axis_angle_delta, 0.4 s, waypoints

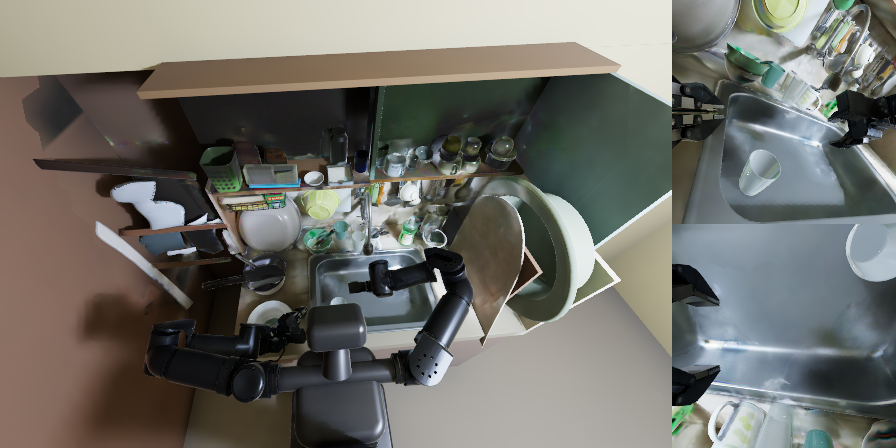R 436 -215 192, 54 -10 -83, 84 7 54, 62. L 300 128 236, 75 -55 -37, -59 -31 -74, 4. Camera -126 0 1343, 63 -3 -78, -7 -100 -1

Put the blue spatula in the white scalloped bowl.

right gripper: 6.3
left position: -0.3 0.2 -1.5; rotation: 0.58 0.71 -0.40 0.3; gripper: 0.0
